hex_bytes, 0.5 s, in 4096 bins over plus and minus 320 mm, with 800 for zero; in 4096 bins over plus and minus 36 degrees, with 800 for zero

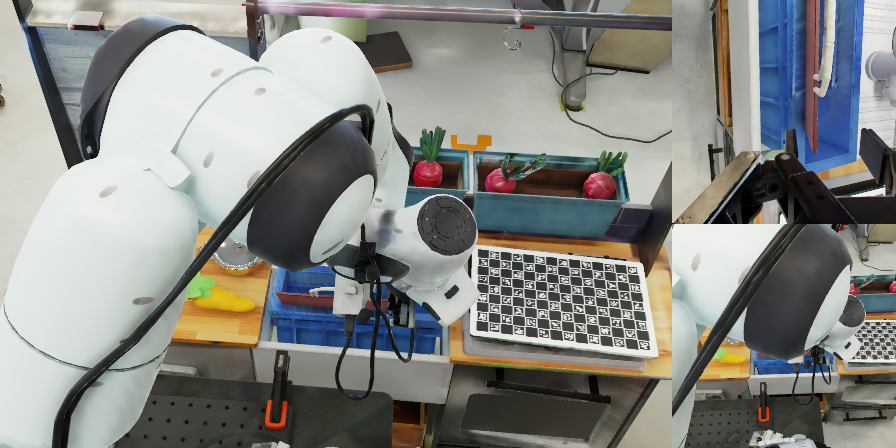R 86 951 677, -10 91 39, 7 -39 92, 46. Camera 1120, 0 76 65, 100 0 0

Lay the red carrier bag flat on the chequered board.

7F57FF8C8800800800728
